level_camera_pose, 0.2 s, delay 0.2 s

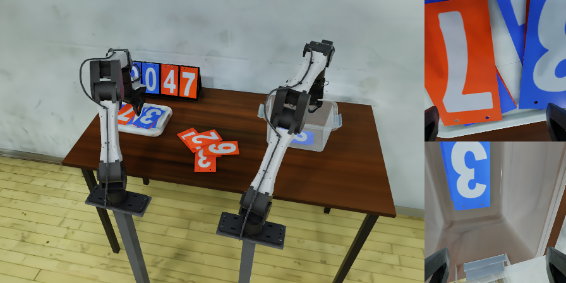R 367 755 1042, 14 96 25, 21 -27 94, 86. L -357 880 1157, -3 100 -4, 89 0 -46, 97. Camera 943, 0 68 74, 100 0 0
R592689510514596525521473594086 L411720539497600496589500454097

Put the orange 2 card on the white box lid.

R592689510513596525521473594086 L427716533498600499582501443097
